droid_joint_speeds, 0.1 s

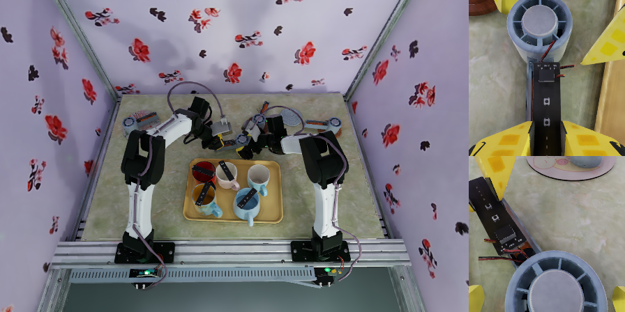R joints 18 123 69 10 -39 -30, 443 -47 44, 33 77 -54, 92 -40 -2, 93. L joints -21 125 95 -39 30 52, 425 49 68, 10 -57 -81, -98 -19 1, 19. Camera -168 2 960, 51 -1 -86, -1 -100 1

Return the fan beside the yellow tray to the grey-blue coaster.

[-0.01, 0.00, -0.02, 0.08, -0.06, 0.01, 0.00, 0.00, 0.00, 0.00, 0.00, 0.00, 0.00, 1.00]
